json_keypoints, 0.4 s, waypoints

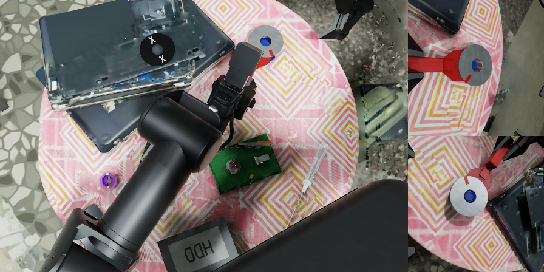R 436 -367 115, 17 47 -87, 94 -34 0, 98. L 387 -168 73, 38 -55 -74, -82 -58 1, 20. Camera 153 42 910, 19 -9 -98, -44 -90 0
{"right": {"points": [415.6, -423.5, 219.1, 380.4, -347.5, 114.9, 491.2, -387.4, 115.0]}, "left": {"points": [340.8, -102.1, 161.9, 370.5, -179.9, 73.2, 403.1, -156.9, 72.9]}}

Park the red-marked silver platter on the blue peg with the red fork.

{"right": {"points": [415.7, -423.3, 219.2, 380.5, -347.2, 115.0, 491.7, -387.2, 115.2]}, "left": {"points": [342.8, -99.5, 146.8, 377.1, -173.7, 57.8, 400.6, -157.2, 57.7]}}
